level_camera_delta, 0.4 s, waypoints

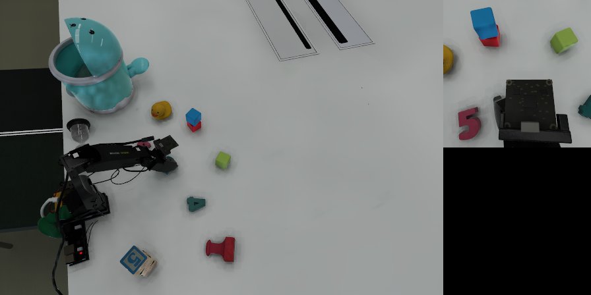R -84 510 238, 39 88 29, 64 -3 -77, 35. Camera 523, 5 88 47, 100 -6 0

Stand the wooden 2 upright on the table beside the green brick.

R500493495499503502501
